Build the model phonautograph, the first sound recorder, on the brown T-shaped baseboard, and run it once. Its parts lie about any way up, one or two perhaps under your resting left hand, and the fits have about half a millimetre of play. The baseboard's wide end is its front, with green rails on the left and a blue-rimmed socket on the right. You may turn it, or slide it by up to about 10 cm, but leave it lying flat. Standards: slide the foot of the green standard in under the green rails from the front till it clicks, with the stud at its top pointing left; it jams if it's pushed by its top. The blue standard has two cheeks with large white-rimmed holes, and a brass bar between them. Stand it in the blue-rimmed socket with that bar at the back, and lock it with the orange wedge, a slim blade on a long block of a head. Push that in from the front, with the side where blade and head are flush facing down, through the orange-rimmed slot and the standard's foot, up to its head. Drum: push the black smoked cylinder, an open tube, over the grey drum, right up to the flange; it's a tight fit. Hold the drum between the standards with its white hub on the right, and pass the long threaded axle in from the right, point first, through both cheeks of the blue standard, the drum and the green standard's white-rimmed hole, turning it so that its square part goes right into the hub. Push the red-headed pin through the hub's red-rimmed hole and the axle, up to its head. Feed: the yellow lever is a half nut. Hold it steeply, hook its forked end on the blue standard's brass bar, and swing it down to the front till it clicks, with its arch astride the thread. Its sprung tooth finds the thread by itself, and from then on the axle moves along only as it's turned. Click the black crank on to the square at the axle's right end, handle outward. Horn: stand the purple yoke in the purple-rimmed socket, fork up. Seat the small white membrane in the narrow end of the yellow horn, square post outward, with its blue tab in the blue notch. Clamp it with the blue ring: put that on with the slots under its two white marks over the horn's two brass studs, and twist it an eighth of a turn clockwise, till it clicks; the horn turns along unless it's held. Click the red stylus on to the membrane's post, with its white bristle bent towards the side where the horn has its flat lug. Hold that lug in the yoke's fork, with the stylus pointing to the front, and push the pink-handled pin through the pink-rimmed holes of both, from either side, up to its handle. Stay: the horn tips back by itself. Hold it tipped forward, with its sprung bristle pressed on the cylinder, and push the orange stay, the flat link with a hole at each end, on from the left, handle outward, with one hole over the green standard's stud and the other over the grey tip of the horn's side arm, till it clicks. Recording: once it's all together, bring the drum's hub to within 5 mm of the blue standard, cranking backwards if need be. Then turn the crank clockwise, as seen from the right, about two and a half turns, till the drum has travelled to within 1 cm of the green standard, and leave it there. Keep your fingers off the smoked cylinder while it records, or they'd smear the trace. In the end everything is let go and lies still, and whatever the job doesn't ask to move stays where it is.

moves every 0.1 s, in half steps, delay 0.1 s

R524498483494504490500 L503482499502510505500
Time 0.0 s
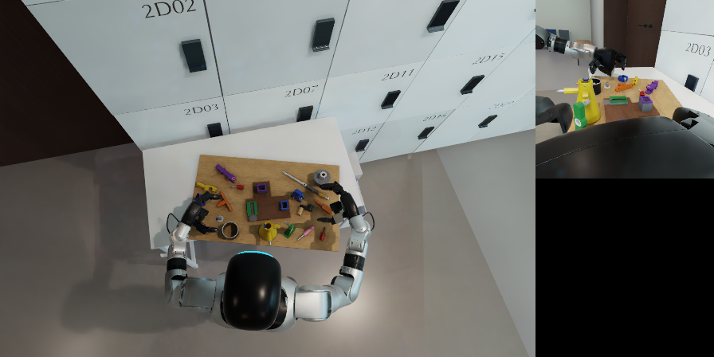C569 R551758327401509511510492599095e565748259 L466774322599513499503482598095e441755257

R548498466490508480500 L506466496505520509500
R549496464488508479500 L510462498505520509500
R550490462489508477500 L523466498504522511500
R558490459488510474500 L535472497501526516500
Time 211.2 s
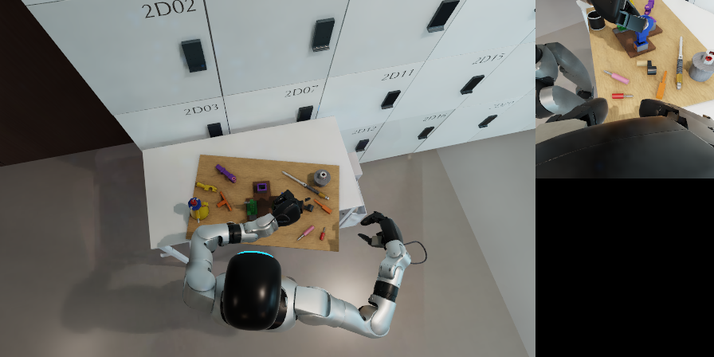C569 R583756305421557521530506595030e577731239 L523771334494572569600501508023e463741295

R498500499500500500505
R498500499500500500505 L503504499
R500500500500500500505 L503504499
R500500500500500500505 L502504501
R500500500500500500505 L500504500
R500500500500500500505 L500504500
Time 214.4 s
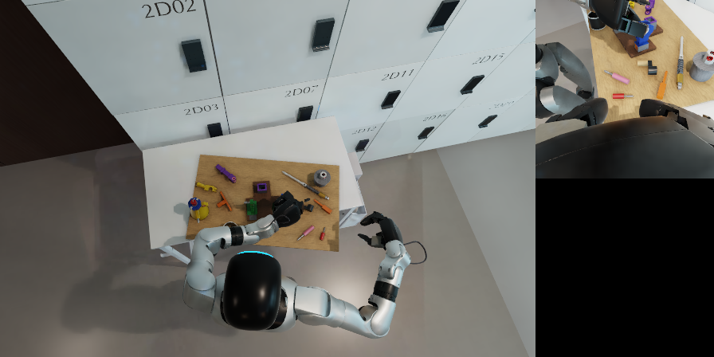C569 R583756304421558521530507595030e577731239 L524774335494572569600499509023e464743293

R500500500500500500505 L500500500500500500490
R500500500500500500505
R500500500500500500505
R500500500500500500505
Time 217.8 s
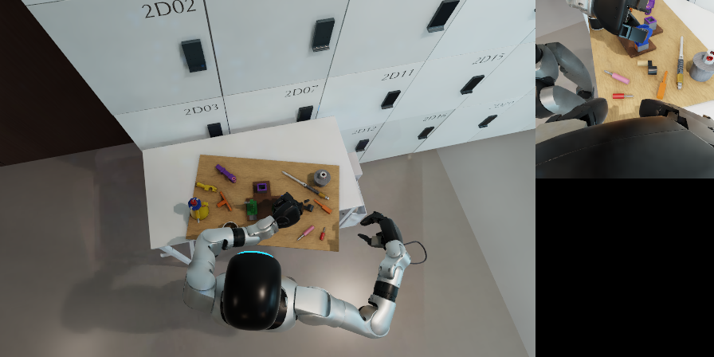C569 R583756304421558521530507595030e577731239 L524778334494572569600499510025e466744293

R500500500500500500505
R500500500500500500505
R500500500500500500505
R500500500500500500505 L500500500500500500515
R500500500500500500505 L500500500500500500515
R500500500500500500505 L498500499500500500511
R500500500500500500505 L500500500500500500509
R500500500500500500505 L500500500500500500507
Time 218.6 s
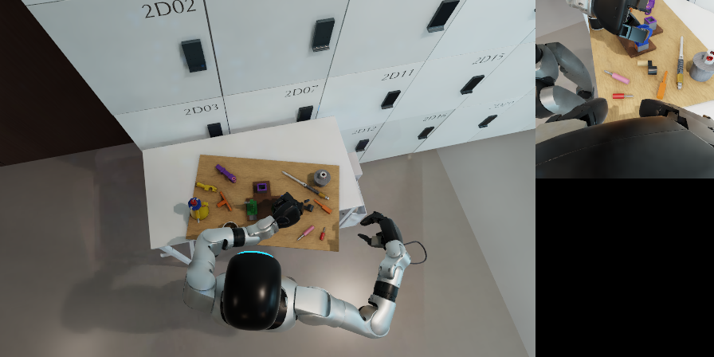C569 R583756304421558521530507595030e577731239 L524778335494572569600499510030e466744293

R500500500500500500505 L500500500500500500506
R500500500500500500505 L500500500500500500506
R500500500500500500505 L500500500500500500506
R500500500500500500505 L500500500500500500506
R500500500500500500505 L500500500500500500505
R500500500500500500505 L500500500500500500505
R500500500500500500505 L500500500500500500505
R500500500500500500505 L500500500500500500505
R500500500500500500505 L500500500500500500505
R487520518497508492505 L501488489500500500505
R473540536495514482505 L502476479500500500505
R465552539492516480505 L505470471500502500505
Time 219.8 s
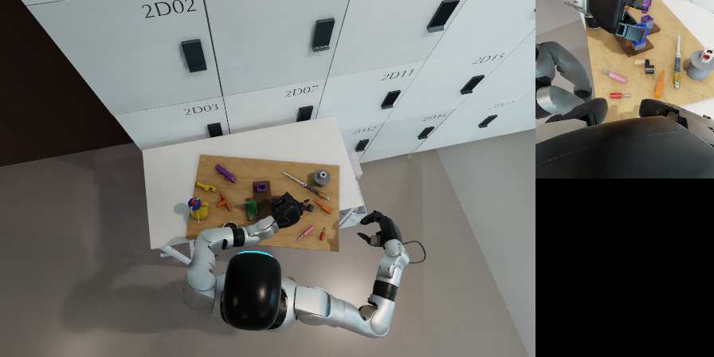C569 R582757307423560523533506594030e577731240 L524777334494572569599499510032e466744293

R465558539490518480500 L508466475500502500505
R465562541490520480500 L507464481498500499505
R465562541490518480500 L506464483498498499505
R465566539489518477496 L503454484494496495505
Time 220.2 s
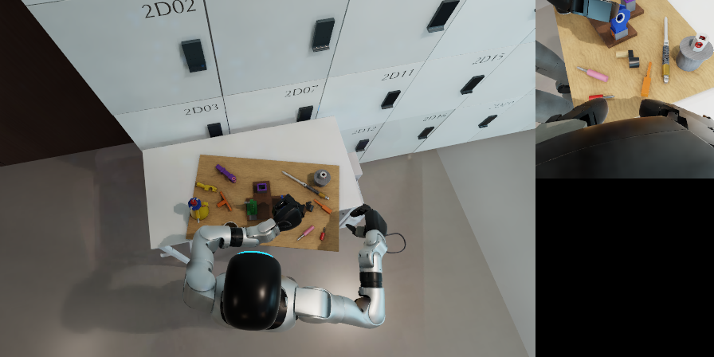C569 R576766315434569529543504590030e576736246 L524771330494573569599499510032e464741295

R465568539487518476500 L500440487490492493505
R465566536489518477500 L499436488487492489505
R466564537487518476500 L488436488478486485505
R470564539488520474500 L478434485471482481505
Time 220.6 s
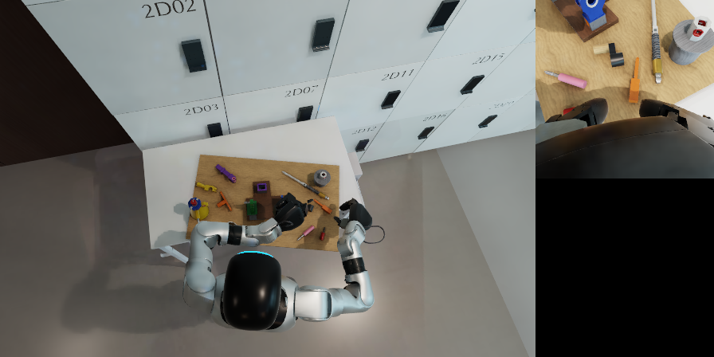C569 R570775323446577532553502585030e572742256 L525762328494577564599495515032e463738297

R476548526490514480500 L482450491478486485505
R482544518491510482500 L479456492477488482505
R482536523494508481500 L469458496475484479505
R481526522495504487500 L459456498468480473505
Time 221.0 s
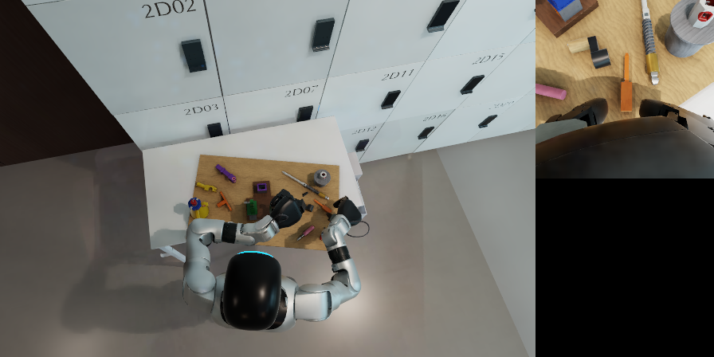C569 R566783328457584533561500579030e565746264 L521754326496585552596490525032e459735298

R491514509498502490500 L457460497467480473505
R496502503501498494500 L452470499465480472505
R491498505 L449476500467480473505
R491498505 L447482499468480471505
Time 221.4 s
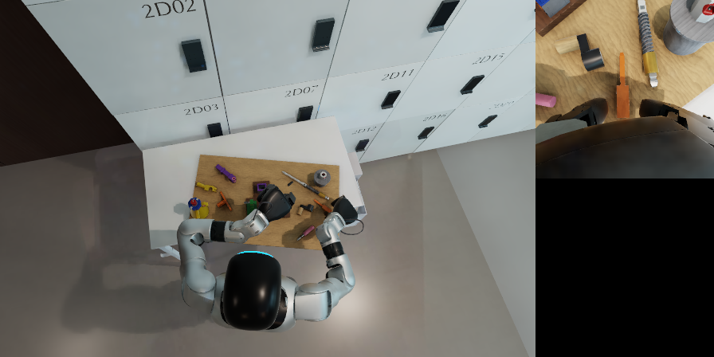C569 R565786330461586533563499577030e562748267 L513748326504594534590482539032e452734297

R491498505 L445484500468478471505
R491498505 L440490500468480471505
R494498504 L437492501469480472505
R496498505 L433498496471478473505
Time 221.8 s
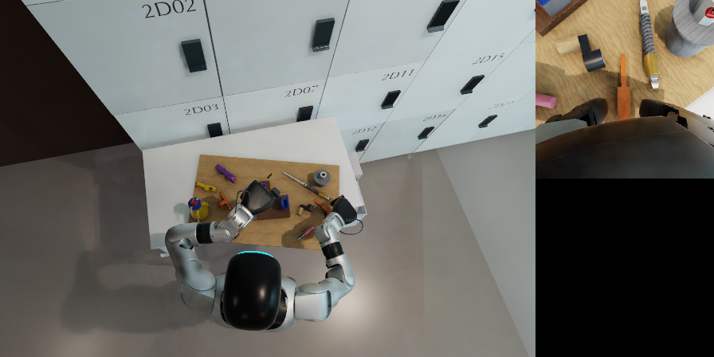C569 R565786330462587532562498578030e562748267 L502748325516598515581479554032e443734293

R496498503 L434498494471478473505
L428502492471478473505
L427504491474478472505
L427506486476478472505
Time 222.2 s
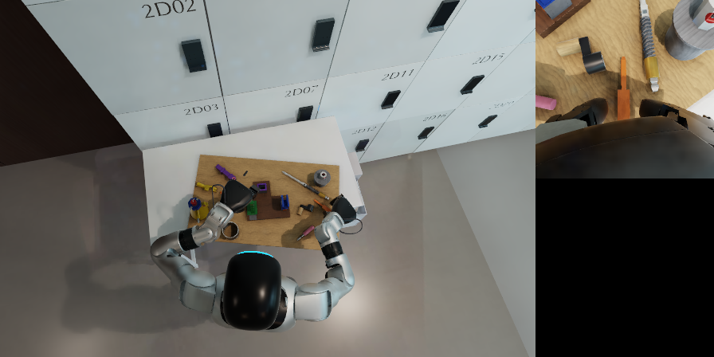C569 R564785330462586533562498579030e562748267 L489750324530596499568479570032e434735284

L426504484477478473505
L452496490487486480505
L452496488489486481505
L444500482486482480505
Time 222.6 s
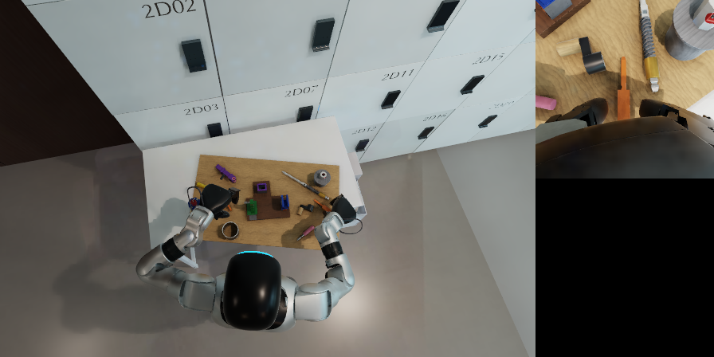C569 R564785330462586533562498579030e562748267 L478752321543590490556482581032e426735272

L448504483487484485505
L447494485490484484505
L436498480486480482505
L444500482489482486505
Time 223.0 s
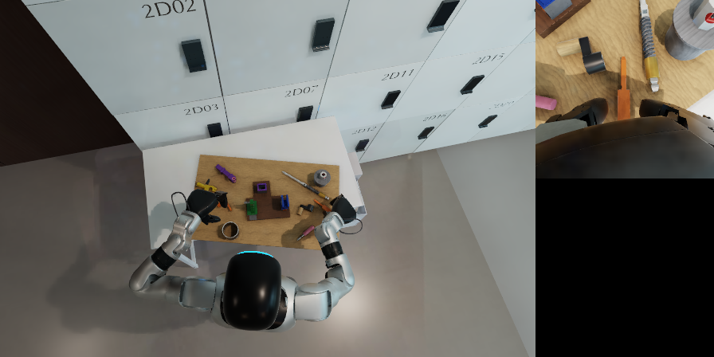C569 R564785330462586533562498579030e562748267 L469754317554583487545485588032e424734263

L446492483493482483505
L439494475491478482505
L445496475491482487505
L445490475494480486505
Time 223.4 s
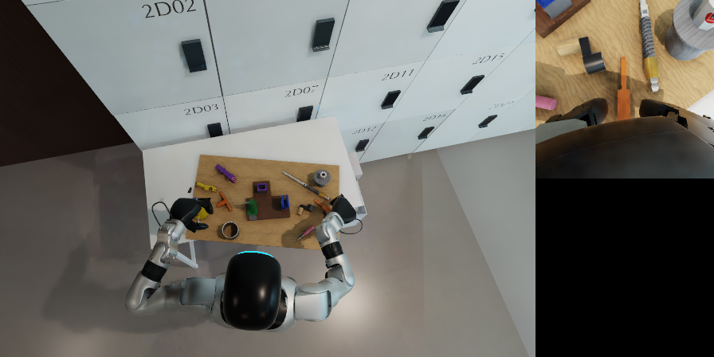C569 R564785330462586533562498579030e562748267 L459755312564576488531489594032e423734251

L439490470493476483505
L445494471492480485505
L443486475494478486505
L438486467493474483505
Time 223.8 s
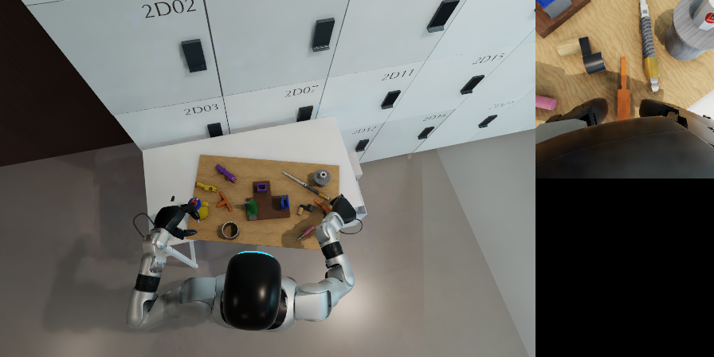C569 R564785330462586533562498579030e562748267 L450754307573568493517491598032e425735242

L447492472494478486505
L444492473497476488505
L441496471497474488505
L448500470496476489505
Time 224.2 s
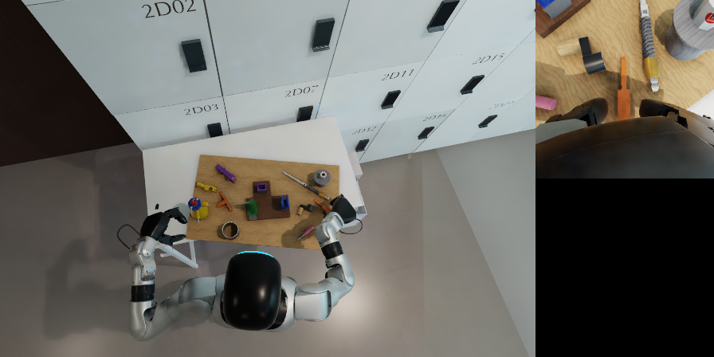C569 R564785330462586533562498579030e562748267 L441753303580560504501493600032e427736236

L459508475496482494505
L467518477495488496505
L469526476495488497505
L473524478496490500505
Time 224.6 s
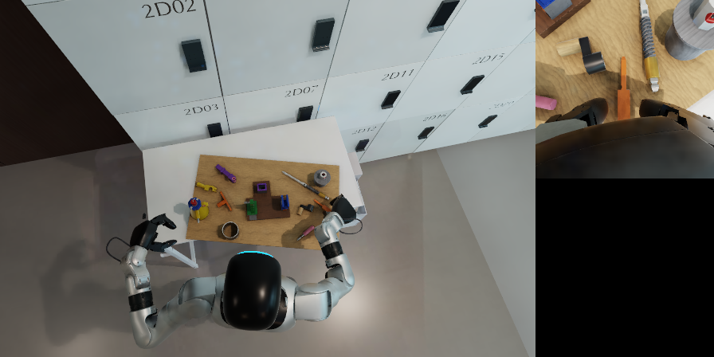C569 R564785330462586533562498579030e562748267 L434754300582555513489494599032e430737232

L482516482495494502505
L488514488496496503505
L493516488496498505505
L495520487496500505505
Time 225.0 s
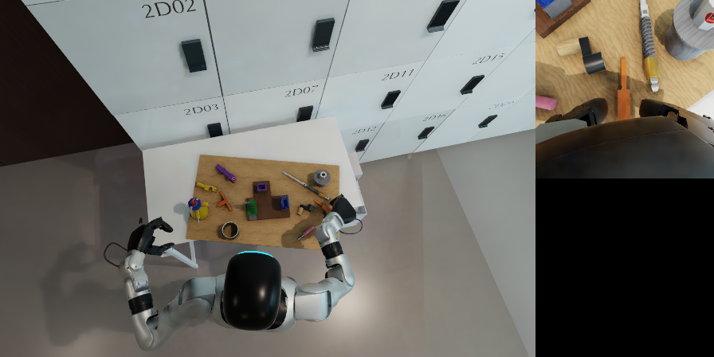C569 R564785330462586533562498579030e562748267 L432757298582555516485494599032e431738231

L498522486494502504505
L497520488494502504505
L497520488495500502505
L497514488495500502505
